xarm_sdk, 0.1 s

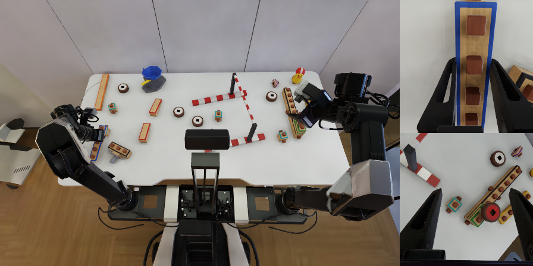R 240 -290 279, 63 32 -71, 71 -62 34, 68. L 236 457 48, 36 -2 -93, -8 -100 -1, 31. Camera -173 1 859, 47 3 -88, 3 -100 -2
right.set_servo_cartesian([239.9, -290.0, 279.4, 154.5, -38.2, 65.1])
right.set_gripper_position(602)
left.set_servo_cartesian([236.1, 457.3, 48.0, -179.5, -21.4, -4.5])
left.set_gripper_position(275)

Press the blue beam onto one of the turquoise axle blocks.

right.set_servo_cartesian([239.9, -290.0, 279.4, 154.4, -38.2, 65.2])
right.set_gripper_position(603)
left.set_servo_cartesian([225.8, 453.1, 35.8, -181.3, -18.4, -4.3])
left.set_gripper_position(0)
